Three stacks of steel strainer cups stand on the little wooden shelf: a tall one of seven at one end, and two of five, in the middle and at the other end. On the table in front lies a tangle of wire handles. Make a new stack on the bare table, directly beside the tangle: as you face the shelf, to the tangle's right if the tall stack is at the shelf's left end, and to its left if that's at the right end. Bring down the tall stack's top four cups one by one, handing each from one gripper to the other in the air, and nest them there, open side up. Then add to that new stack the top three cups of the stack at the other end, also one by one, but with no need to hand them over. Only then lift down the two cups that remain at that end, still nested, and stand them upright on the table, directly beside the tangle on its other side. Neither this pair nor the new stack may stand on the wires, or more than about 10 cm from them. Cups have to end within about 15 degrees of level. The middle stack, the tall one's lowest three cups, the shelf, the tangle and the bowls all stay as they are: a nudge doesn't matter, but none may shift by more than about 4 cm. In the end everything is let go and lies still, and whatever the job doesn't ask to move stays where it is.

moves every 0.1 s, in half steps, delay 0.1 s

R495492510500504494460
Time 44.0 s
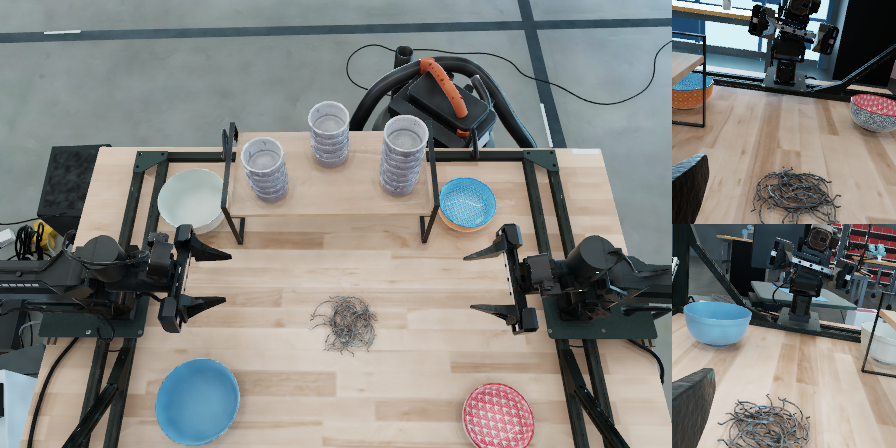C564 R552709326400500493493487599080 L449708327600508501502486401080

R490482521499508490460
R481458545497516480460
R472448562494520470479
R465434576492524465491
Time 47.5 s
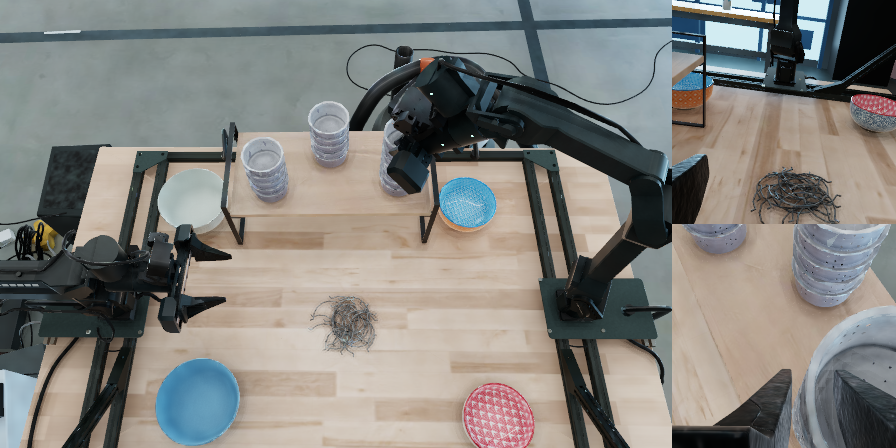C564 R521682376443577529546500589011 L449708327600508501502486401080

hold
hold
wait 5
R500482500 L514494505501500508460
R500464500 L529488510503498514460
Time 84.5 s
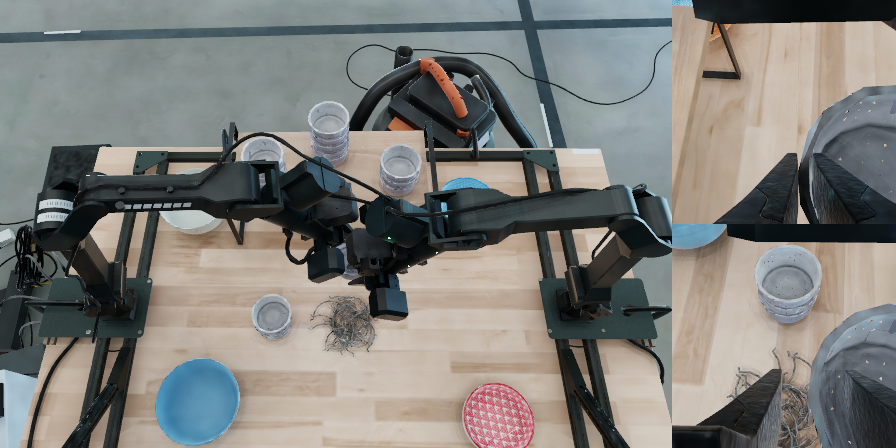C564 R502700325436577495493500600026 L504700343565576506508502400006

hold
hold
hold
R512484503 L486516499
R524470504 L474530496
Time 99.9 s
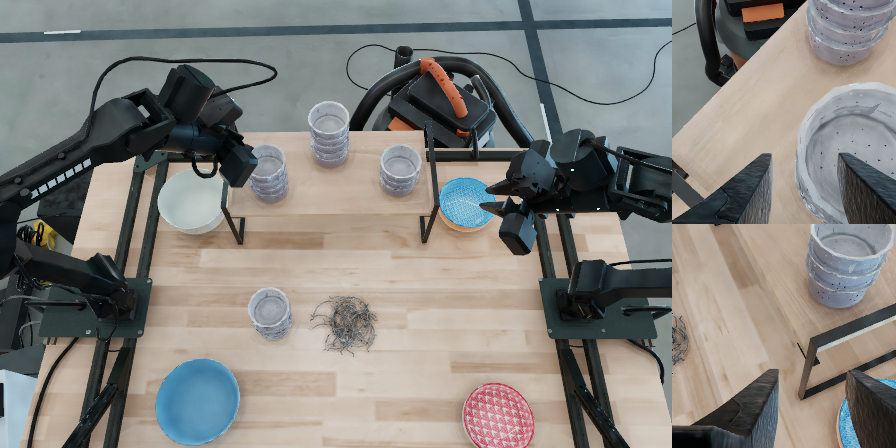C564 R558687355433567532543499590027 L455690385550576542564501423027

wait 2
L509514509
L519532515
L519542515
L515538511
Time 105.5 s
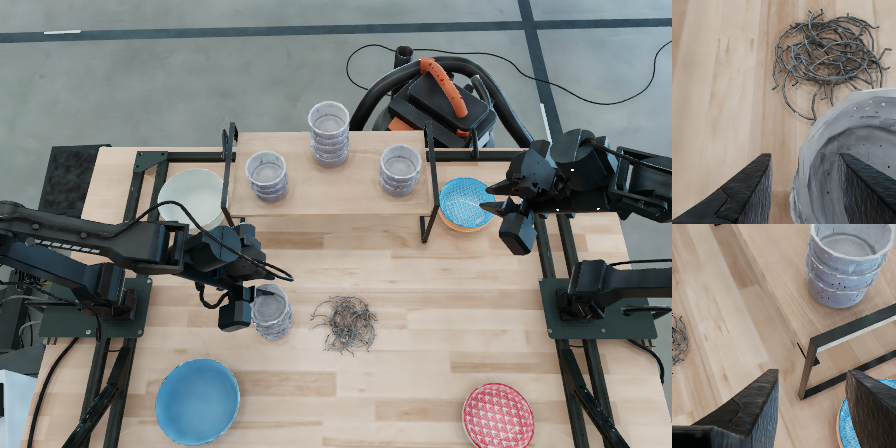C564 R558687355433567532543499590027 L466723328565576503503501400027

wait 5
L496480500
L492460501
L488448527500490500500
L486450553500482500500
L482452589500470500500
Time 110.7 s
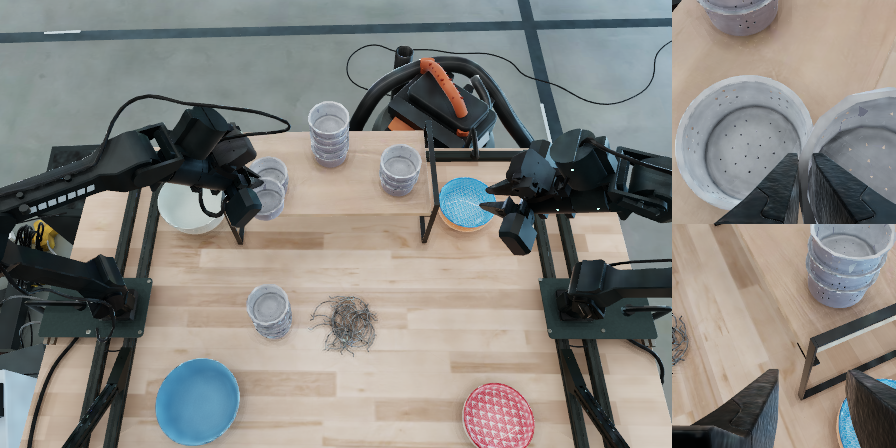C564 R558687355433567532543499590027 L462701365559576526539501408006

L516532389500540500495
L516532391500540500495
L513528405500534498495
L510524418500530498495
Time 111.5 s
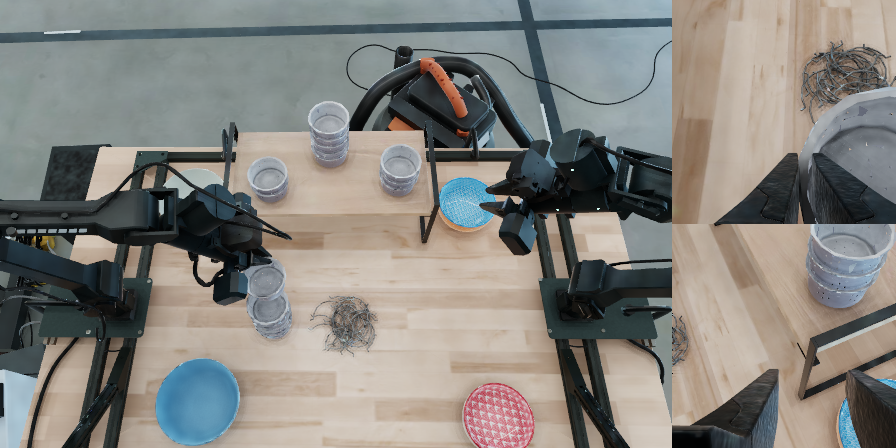C564 R558687355433567532543499590027 L466709336565576503503501400006

hold
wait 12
L499504488
L498508474
L498514466
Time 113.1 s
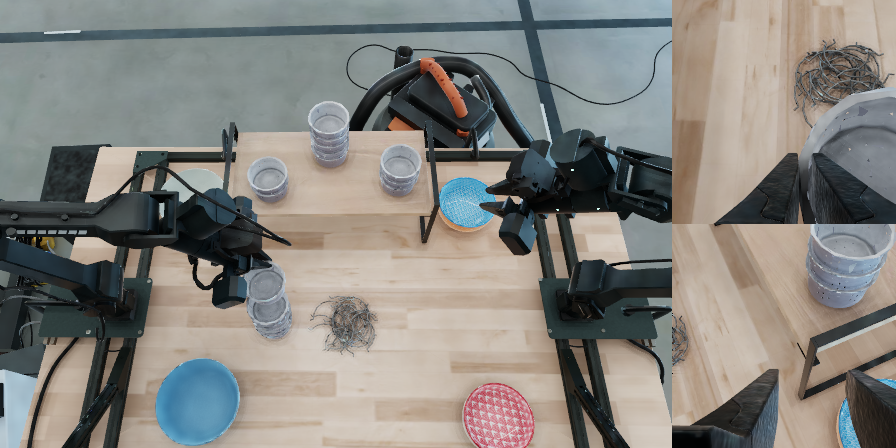C564 R558687355433567532543499590027 L466710333565576502502501400006

L500518466
L499526480
L501528492
L500528500
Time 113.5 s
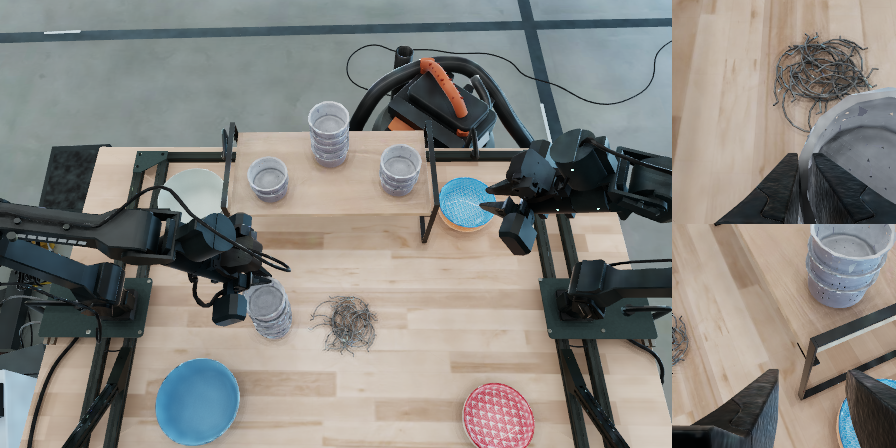C564 R558687355433567532543499590027 L466714328565576503503501400006

L500522500
L500512500
L500504500
hold
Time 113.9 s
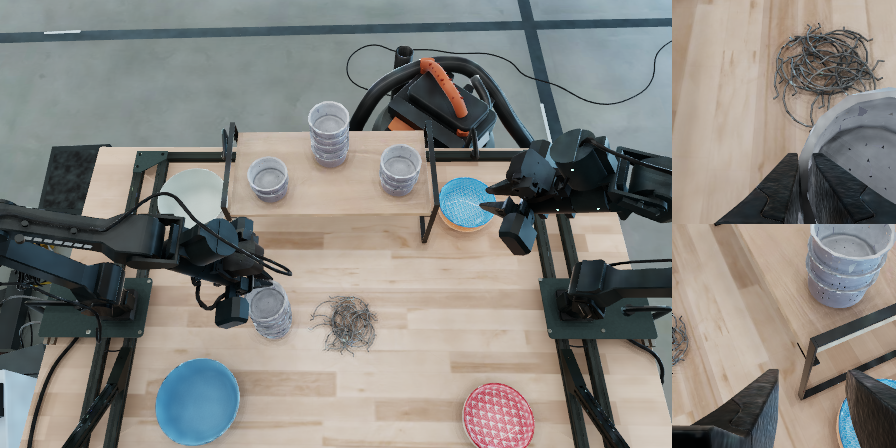C564 R558687355433567532543499590027 L466718328565576503503501400006

hold
L500500500500500500523
L500502500500500500523
L500500500500500500518
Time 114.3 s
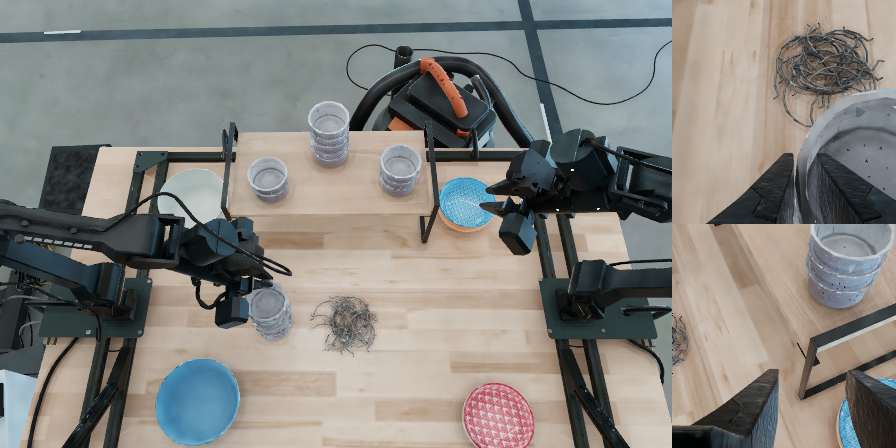C564 R558687355433567532543499590027 L466718328565576503503501400017

hold
hold
hold
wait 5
L496484500500500500540
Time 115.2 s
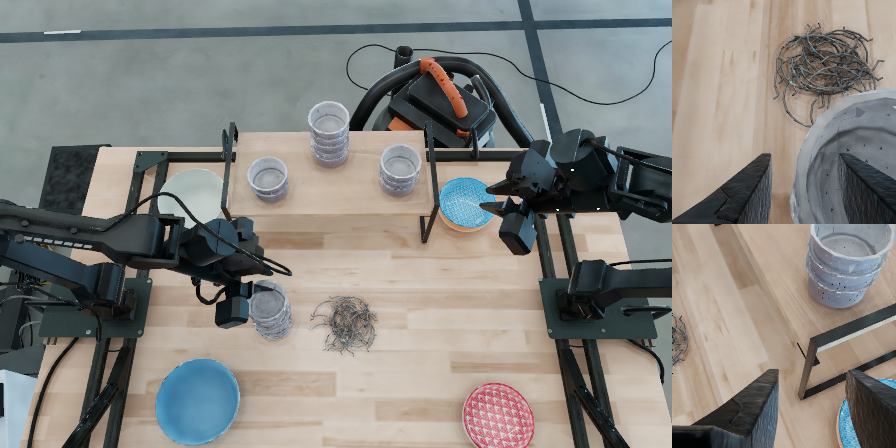C564 R558687355433567532543499590027 L466718328565576503503501400027

L494468500500500500540
L491458517500494500540
L488458531500488500521
L481466565500476502509
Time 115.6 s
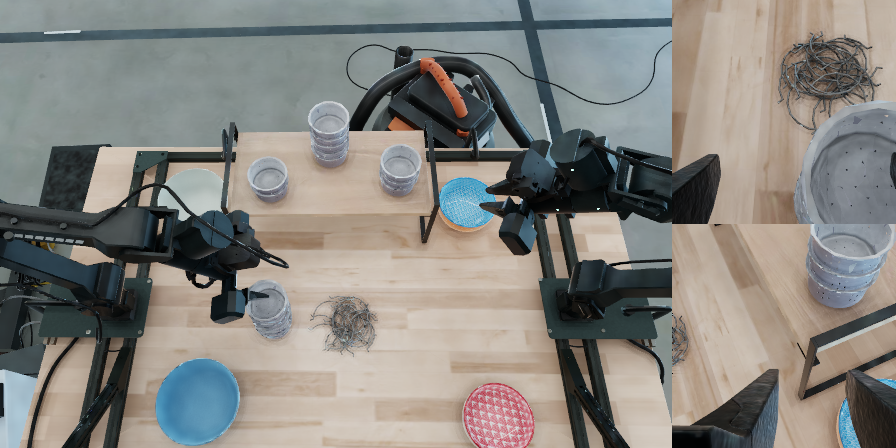C564 R558687355433567532543499590027 L465712330565576504505501400074

L476476589500468504500
L474478608500462506500
L474478608500462506500
L474478608498462504500
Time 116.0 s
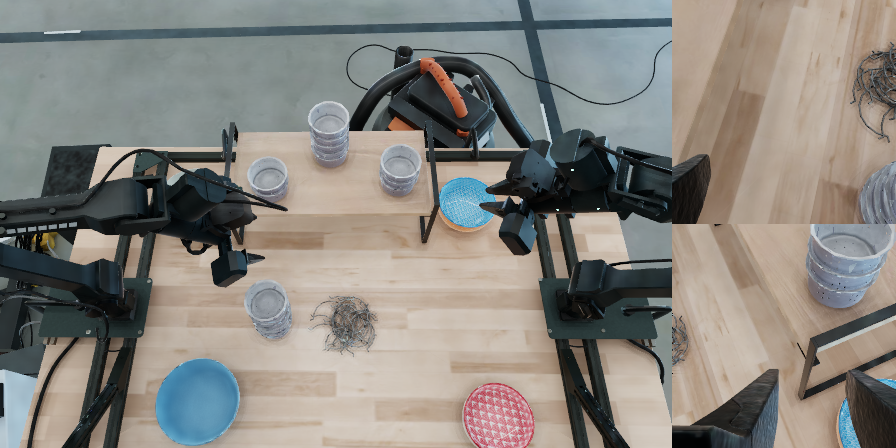C564 R558687355433567532543499590027 L460706348560577519527502404078

L472480608498462504500
L477482593498466504500
L480484579500472504500
L488490553500482502500
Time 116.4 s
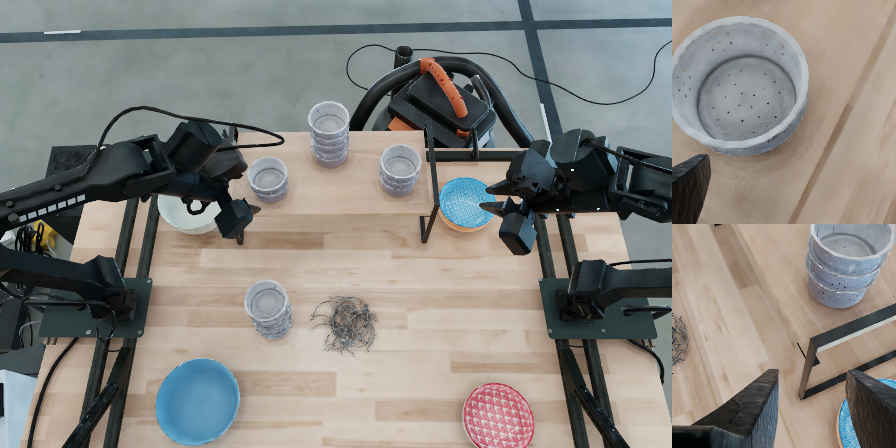C564 R558687355433567532543499590027 L455702368552579531550501413078

L491494535498488502500
L497498514498494500500
L498498504
hold
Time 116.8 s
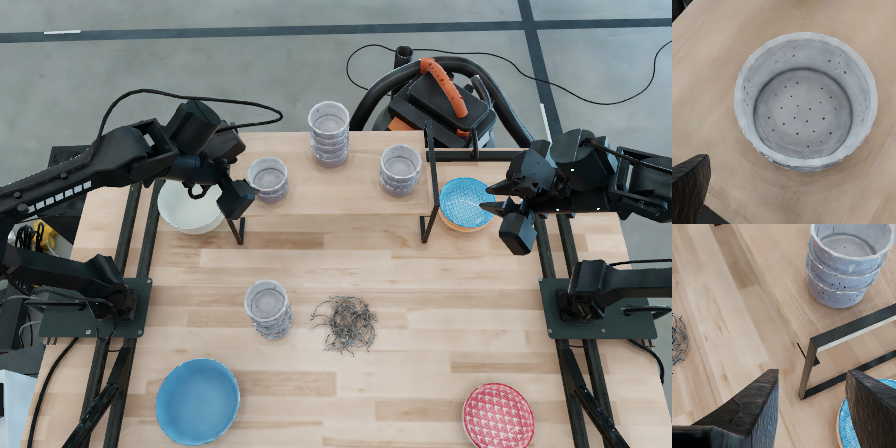C564 R558687355433567532543499590027 L454701375549580535557502418078

hold
hold
L508516505
L515532509
L523546514
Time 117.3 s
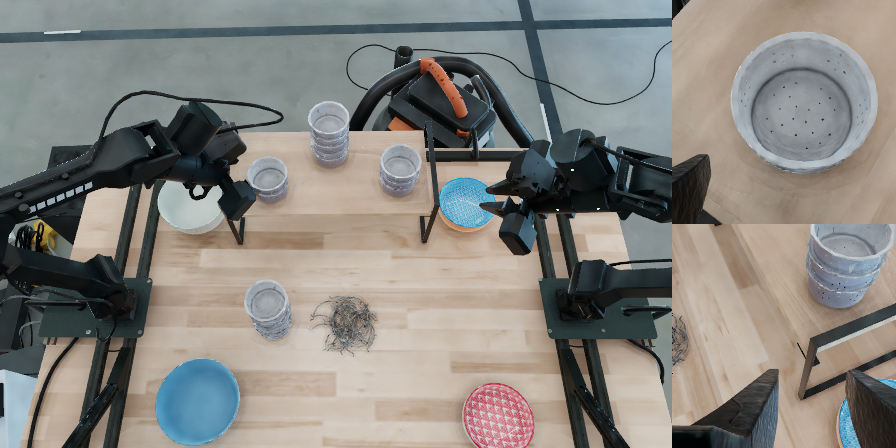C564 R558687355433567532543499590027 L455703375549580535557501418078

L525550518
L527542518
L527530516
L525518516
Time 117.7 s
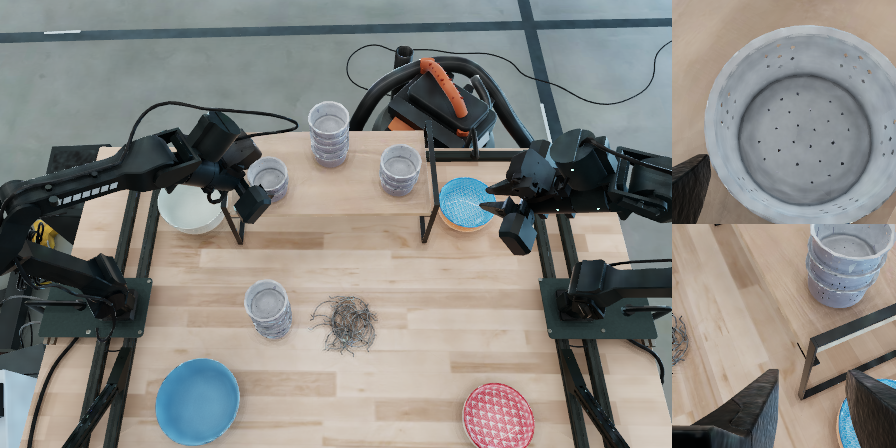C564 R558687355433567532543499590027 L459712378549580535556501417078

L523514514
L513508509
L504504502
hold
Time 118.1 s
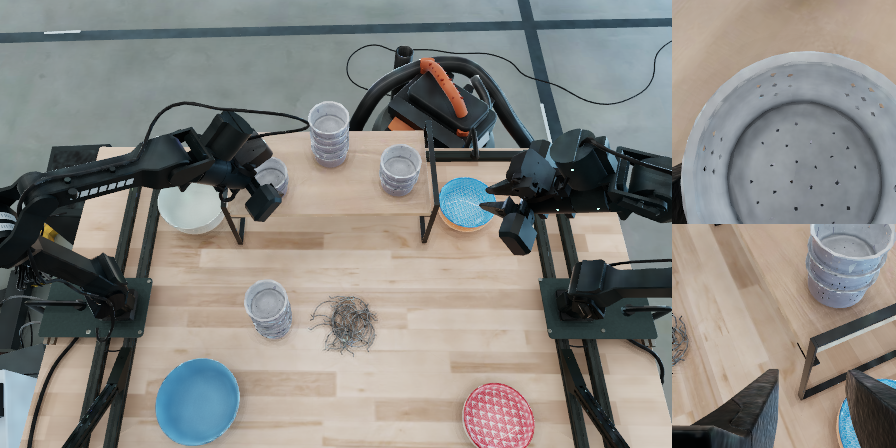C564 R558687355433567532543499590027 L463714380549580535556501417078

hold
L500500500500500502460
L500500500500500502460
L500498500502500500460
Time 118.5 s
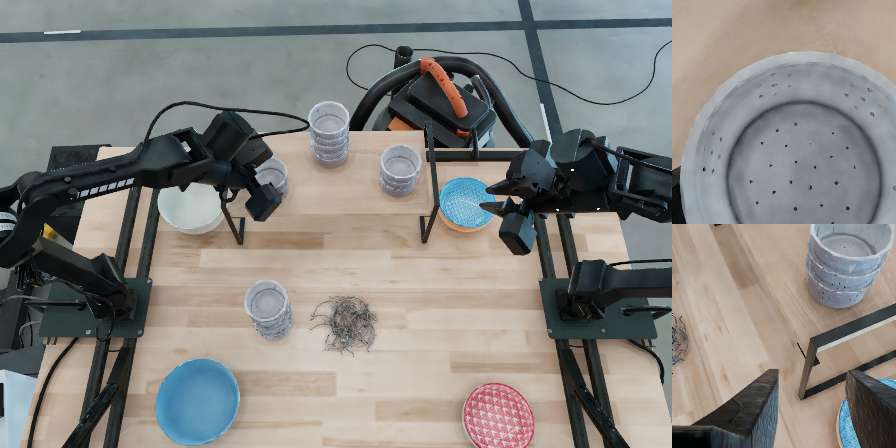C564 R558687355433567532543499590027 L463714380549580535556501417075

L500500500500500500460
L500500500500500500460
L500480500
L500462500
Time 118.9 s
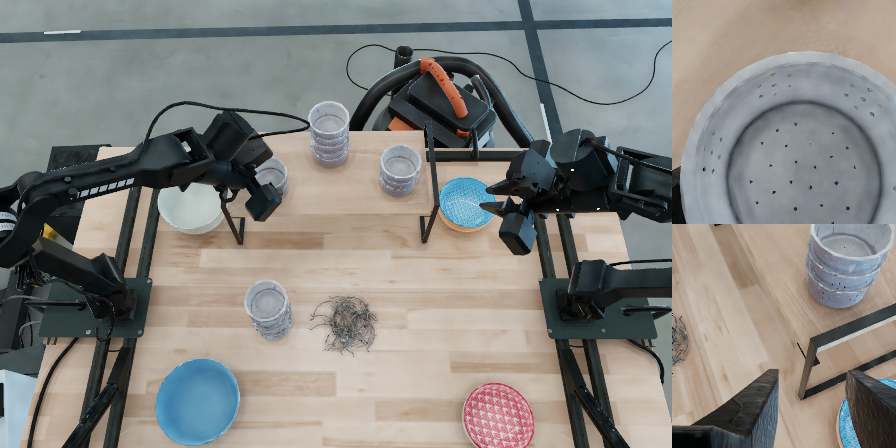C564 R558687355433567532543499590027 L463714380549580535557502418074

L509444493500504500490
L517438485
L547466459500512500490
L571500435500520500490
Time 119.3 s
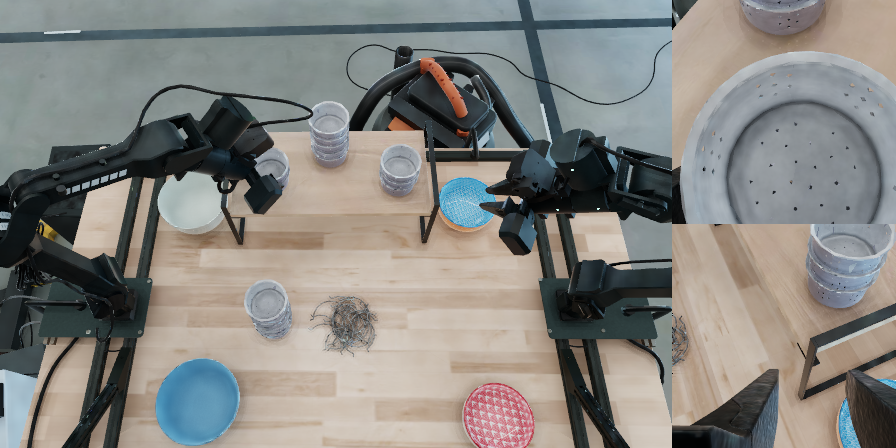C564 R558687355433567532543499590027 L466704378550580533554502416074

L590522416500526500490
L598524413500526500490
L601528411500526500490
L601532411500526500490
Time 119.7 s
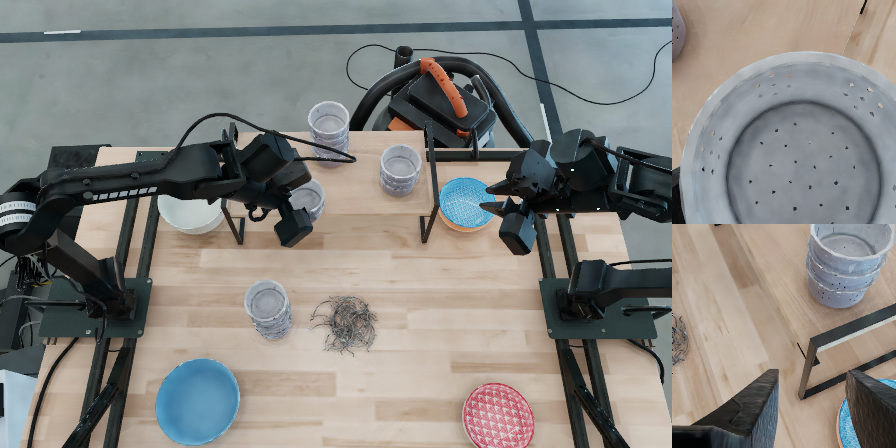C564 R558687355433567532543499590027 L484708362554580524539502408074

L599536411500528500490
L599540411500528500490
L596544413500526500490
L596546413500526500490
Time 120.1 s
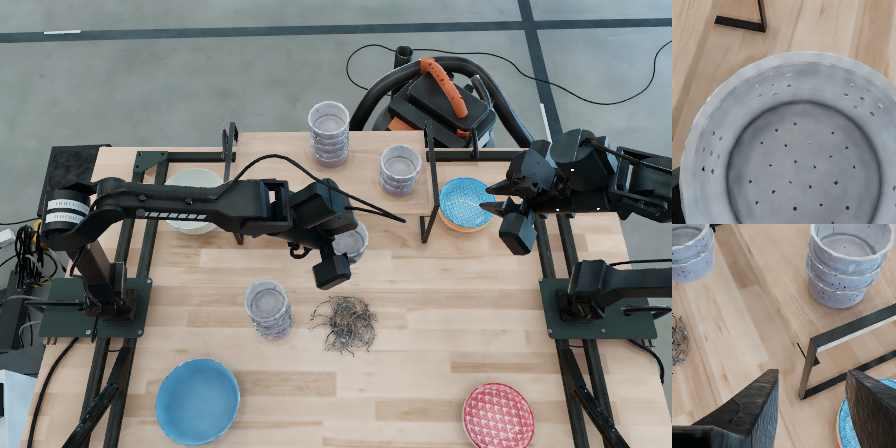C564 R558687355433567532543499590027 L504716344558581514521502402074

L596548413500526498490
L596550415500526498490
L586562424500524500490
L575570431500522500490
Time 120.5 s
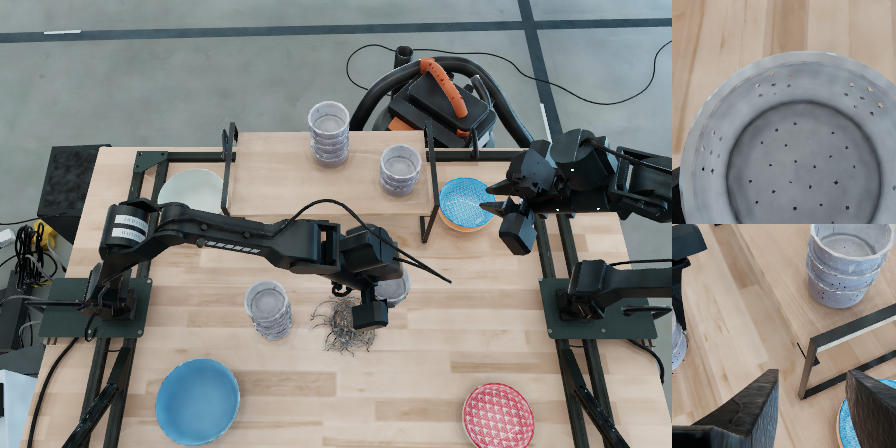C564 R558687355433567532543499590027 L523727327559580503504502400074

L549580457500514500490
L528584476500506500490
L511566493
L502550498
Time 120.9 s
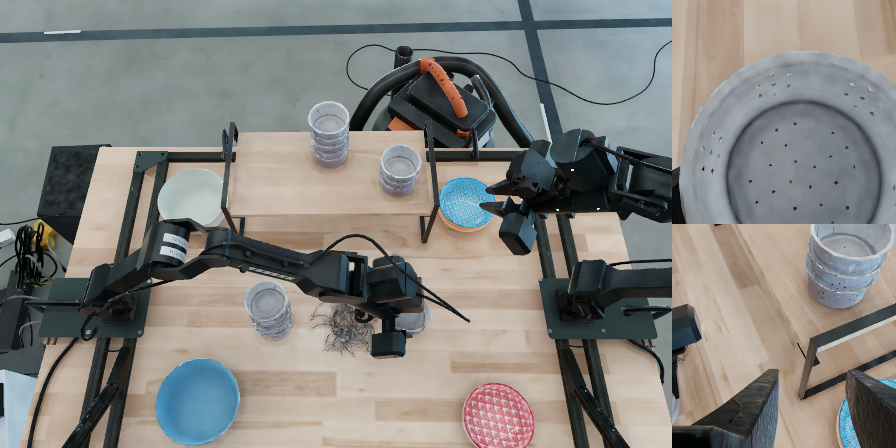C564 R558687355433567532543499590027 L531743319559581498495501400074

L500520500
L500506500
hold
hold
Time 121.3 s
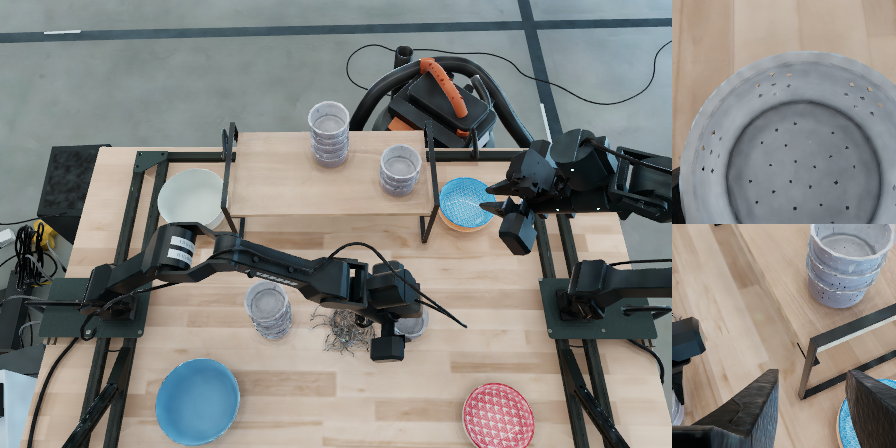C564 R558687355433567532543499590027 L531747319559581498495501400074

hold
L500504500
L500508500
L500512500
L500510500
L500510500
L498512500
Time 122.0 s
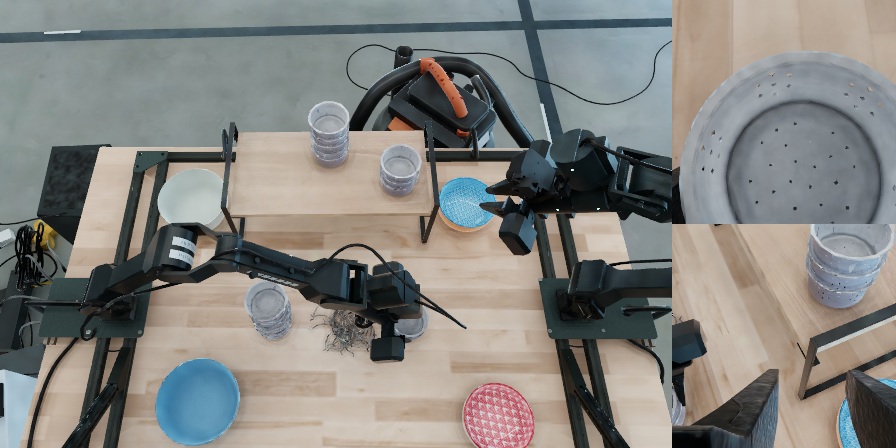C564 R558687355433567532543499590027 L531748319559581498495501400074

L498514500
L498512502
L500510500
L500510500
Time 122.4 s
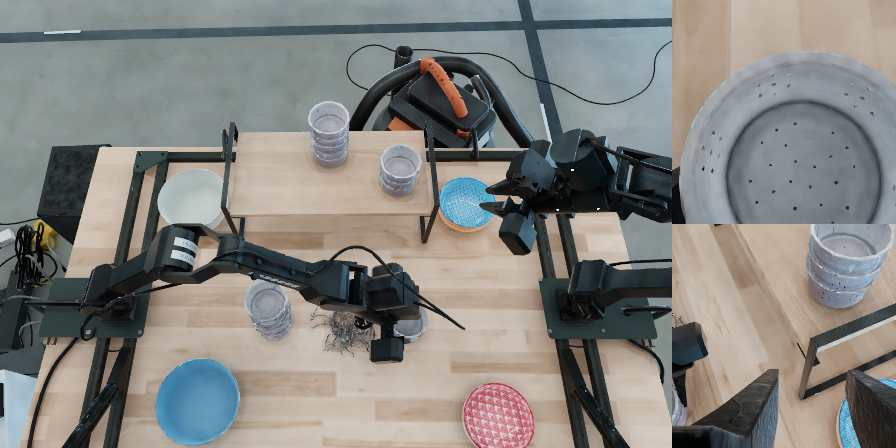C564 R558687355433567532543499590027 L531750319559581498495501400074

L500512500
L498512500
L498512500
L500500500500500500490
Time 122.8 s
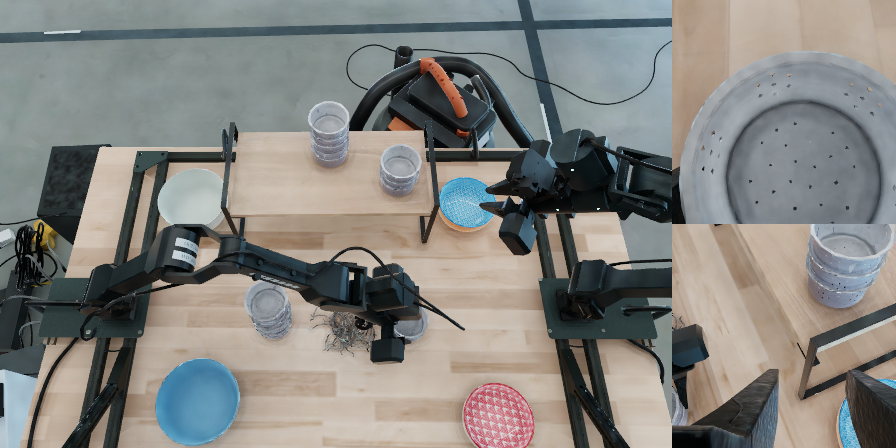C564 R558687355433567532543499590027 L532751319560580498495501400074

L500500500
L498504500
L498504500
L498504500500500502514
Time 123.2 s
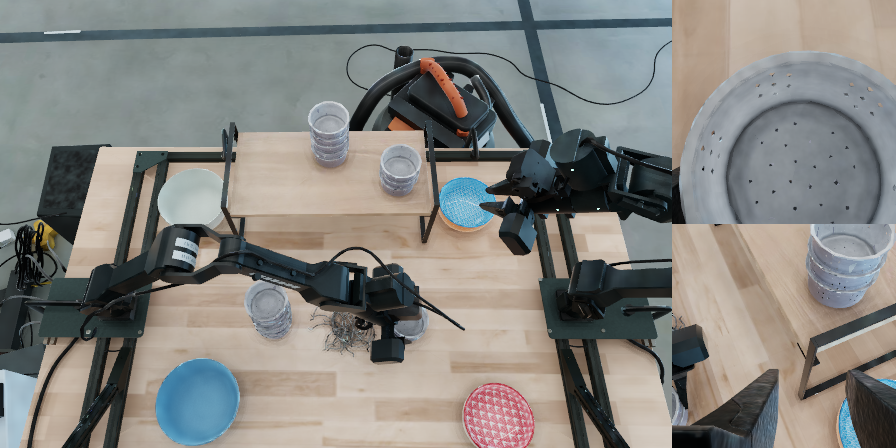C564 R558687355433567532543499590027 L532751319560580498495501400074

L498504500500500502506
L498504500500500500505
hold
hold
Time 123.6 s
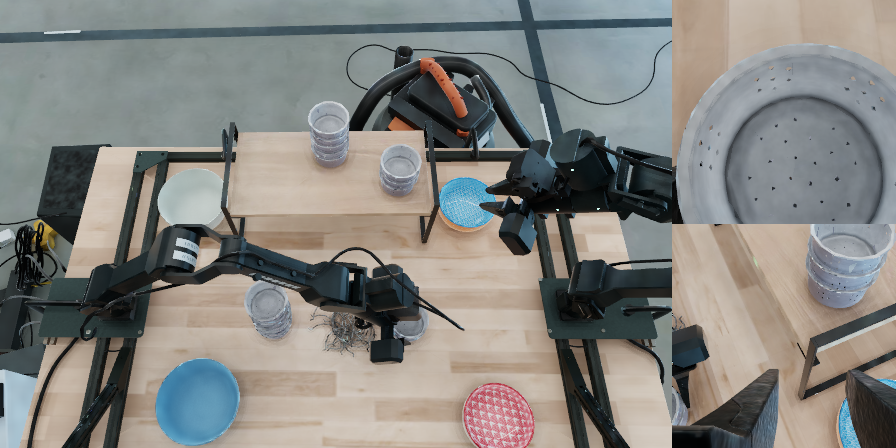C564 R558687355433567532543499590027 L531752319560580498495501400078

hold
L490492501
L480488501
L470470502
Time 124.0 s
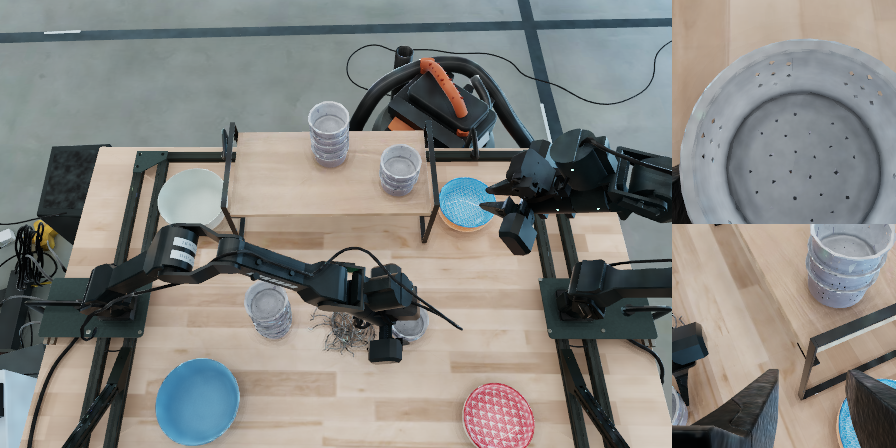C564 R558687355433567532543499590027 L530751319560580498495501400078

L466452502
L468426502
L472408500
L478410502
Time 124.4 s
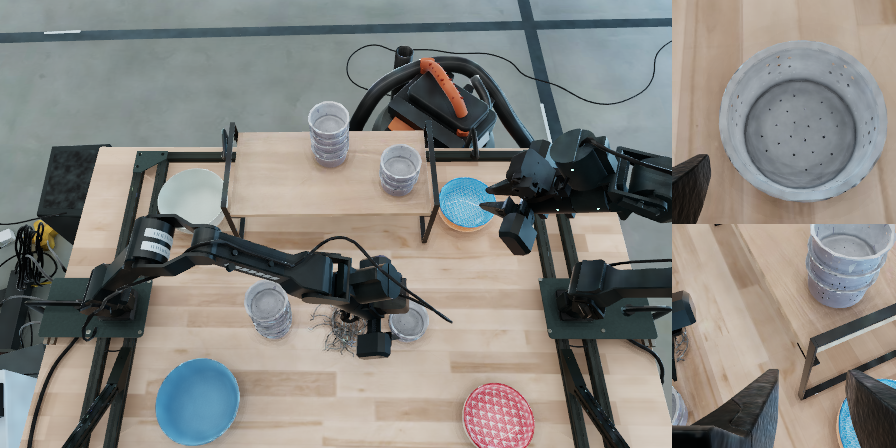C564 R558687355433567532543499590027 L524739319560580498495501400078

L482420501
L488444501
L492462501
L496486500
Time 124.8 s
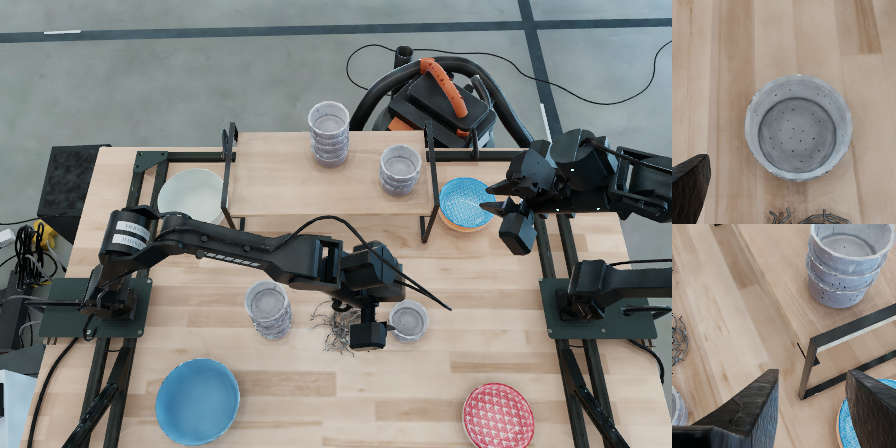C564 R558687355433567532543499590027 L522725319560580498495501400078

L498496500
hold
hold
hold
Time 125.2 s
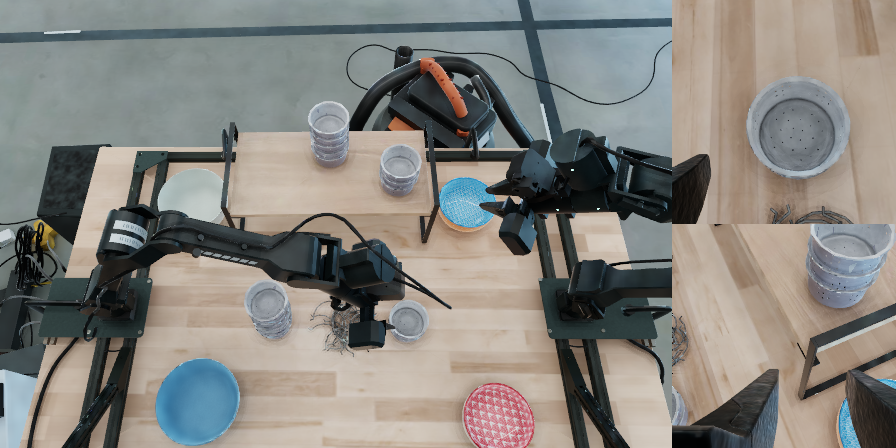C564 R558687355433567532543499590027 L521723319560580498495501400078

hold
hold
hold
hold
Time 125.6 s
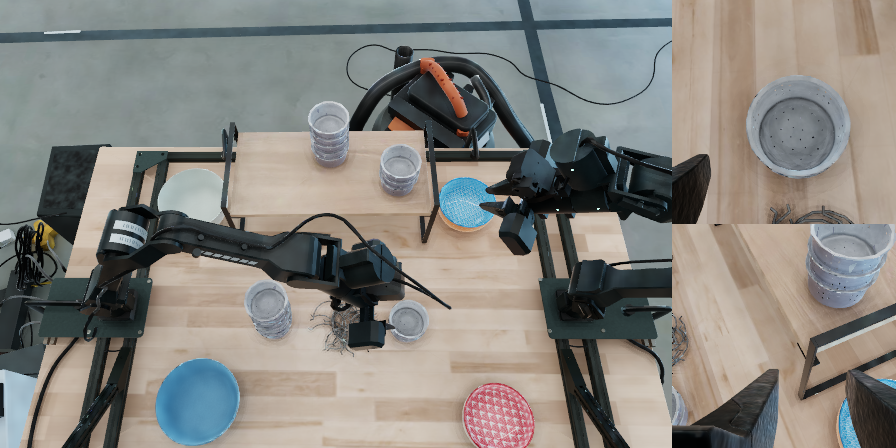C564 R558687355433567532543499590027 L521724319560580498495501400078

hold
hold
hold
hold
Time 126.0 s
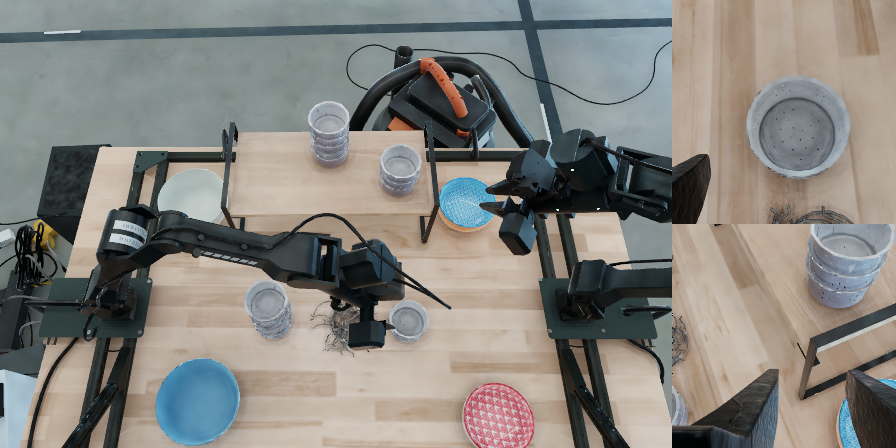C564 R558687355433567532543499590027 L521723319560580498495501400078

hold
hold
hold
hold
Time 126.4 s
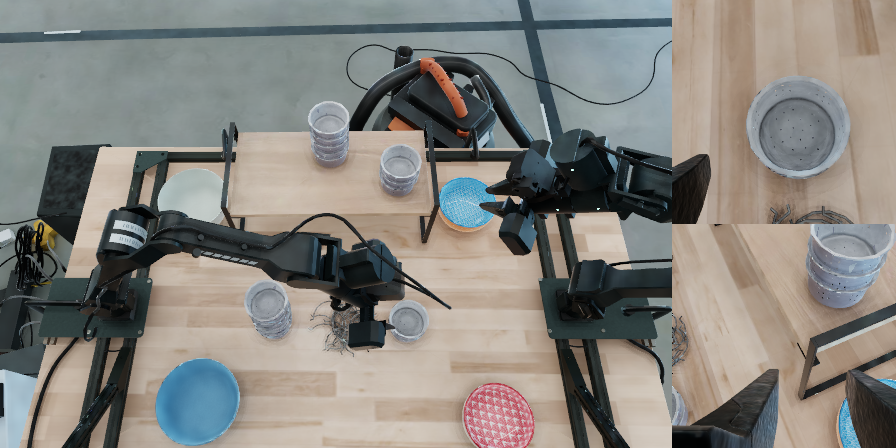C564 R558687355433567532543499590027 L521723319560580498495501400078

done
